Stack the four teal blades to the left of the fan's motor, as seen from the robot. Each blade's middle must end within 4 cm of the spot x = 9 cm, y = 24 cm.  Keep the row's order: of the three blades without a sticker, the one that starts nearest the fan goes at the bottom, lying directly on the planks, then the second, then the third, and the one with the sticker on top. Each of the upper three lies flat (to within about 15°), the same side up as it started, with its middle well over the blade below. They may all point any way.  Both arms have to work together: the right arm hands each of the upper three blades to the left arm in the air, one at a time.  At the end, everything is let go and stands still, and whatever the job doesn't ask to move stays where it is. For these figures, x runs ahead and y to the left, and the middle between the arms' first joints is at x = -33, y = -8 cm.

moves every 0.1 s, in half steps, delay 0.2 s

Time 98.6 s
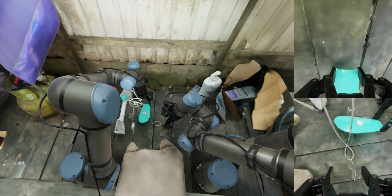C559 R525726342465594505523504597067 L497741379524590464596474497054

R519500515500488496500 L523500520513516511490
R519500515500488496500 L525498518515516511490
R519500517500488496500 L527496518515514509490
R521502517500488496500 L527496516515514509490
R519500517500488496500 L527496514515514507490
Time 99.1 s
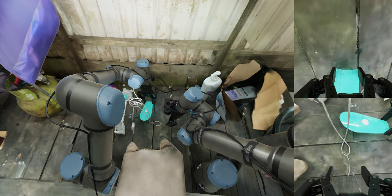C559 R529726346468595501513503599067 L502740383512595471597482483054

R519500515500488496500 L527496512515512507490
R519500517502488496500 L529494512512512503490
R519500517502488496500 L531496512512510503490
R519500517502488496500 L531496512512510501490
R519500517500488496500 L531498510512508501490
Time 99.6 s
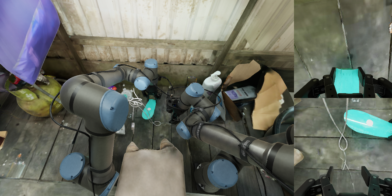C559 R534726350472596499503502600067 L509738386505598481595490471054

R521500517500488496500 L531498510510506499490
R519500519500488496500 L531500508508504499490
R519500517502488496500 L531504510506502500490
R519500517502488496500 L531506508506502500490
R521500517502488496500 L531510508
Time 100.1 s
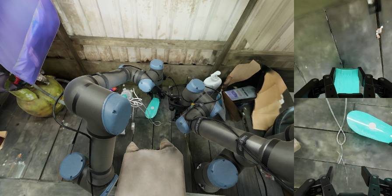C559 R538726353474597496494502600067 L515738388504599488594492467054

R519500519502488496500 L530514506
R519500517502488496500 L526520506502498500490
R519500517502488494500 L525522506
R519500517502486494500 L516522505
R519500519502486496500 L512522503
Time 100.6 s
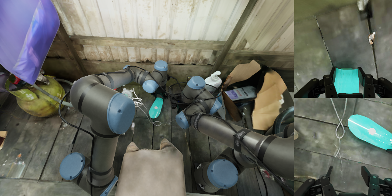C559 R543726356478597495485501599067 L521740390505599490594492467054

R519498519502486496500 L506518502
R519498519502488496500 L504516500
R513498511502492496500 L502510500
R511500511502492498500 L500508498
R511500511502490496500 L500506498
